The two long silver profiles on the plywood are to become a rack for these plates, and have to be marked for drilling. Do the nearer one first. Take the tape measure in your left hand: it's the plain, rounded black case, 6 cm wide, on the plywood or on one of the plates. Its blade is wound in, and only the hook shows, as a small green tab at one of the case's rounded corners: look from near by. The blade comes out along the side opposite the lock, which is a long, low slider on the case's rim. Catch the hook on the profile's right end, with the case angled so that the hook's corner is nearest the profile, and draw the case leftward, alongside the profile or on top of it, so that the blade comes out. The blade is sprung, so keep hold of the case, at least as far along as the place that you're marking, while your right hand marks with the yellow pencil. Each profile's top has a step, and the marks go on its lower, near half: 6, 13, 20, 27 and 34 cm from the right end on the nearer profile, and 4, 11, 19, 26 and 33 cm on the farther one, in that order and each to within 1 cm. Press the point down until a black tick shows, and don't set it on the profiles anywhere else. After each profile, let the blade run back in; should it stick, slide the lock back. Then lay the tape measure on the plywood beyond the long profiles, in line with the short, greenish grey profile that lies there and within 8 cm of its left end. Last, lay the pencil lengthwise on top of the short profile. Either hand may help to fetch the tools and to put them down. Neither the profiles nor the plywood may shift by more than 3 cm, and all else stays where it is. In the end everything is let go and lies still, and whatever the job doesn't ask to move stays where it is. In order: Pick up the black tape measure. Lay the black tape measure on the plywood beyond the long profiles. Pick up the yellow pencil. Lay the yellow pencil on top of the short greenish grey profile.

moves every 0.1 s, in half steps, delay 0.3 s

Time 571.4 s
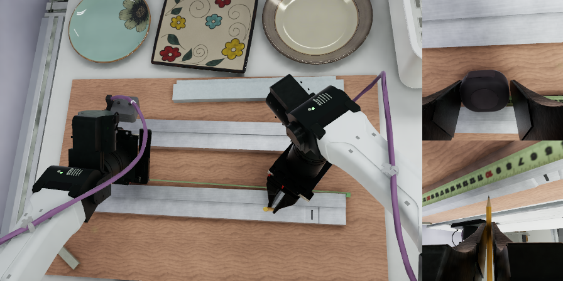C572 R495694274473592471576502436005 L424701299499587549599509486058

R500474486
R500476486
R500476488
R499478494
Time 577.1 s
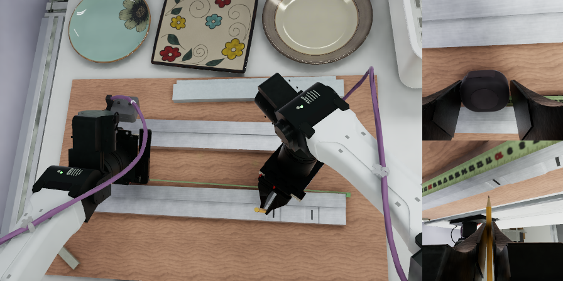C572 R490691273474592469579501438005 L424701299499587549599509486058

R467488505
R479490507503502505496
R490482511505504505496
R492476513505504507496
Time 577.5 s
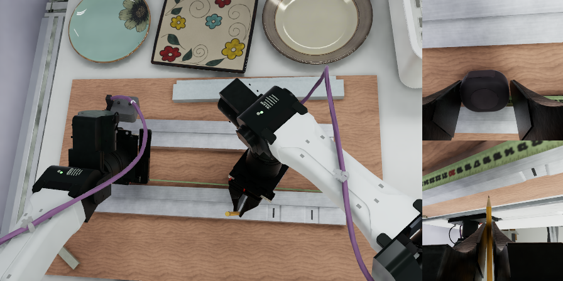C572 R479692272476592468583502444005 L424701299499587549599509486058

R494474511505504507496
R495474509505504507496
R495474509505504507496
R495472509505504507496
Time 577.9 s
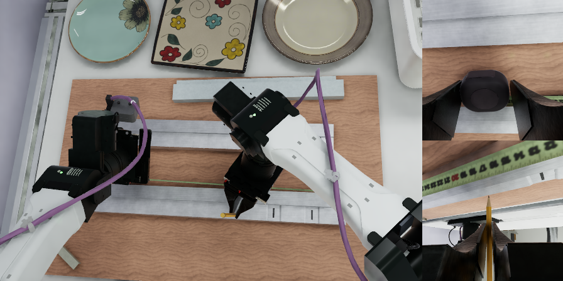C572 R478694272477592467583501444005 L424701299499587549599509486058

R495472507505502507496
R497472508505502505496
R497472508503502505496
R497474508503502505496
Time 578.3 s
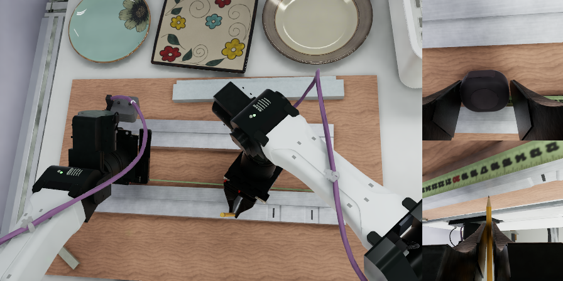C572 R478694272476592468583502444005 L424701299499587549599509486058

R497474506503502505496
R499478504
R500482502
R500488500
R500494498
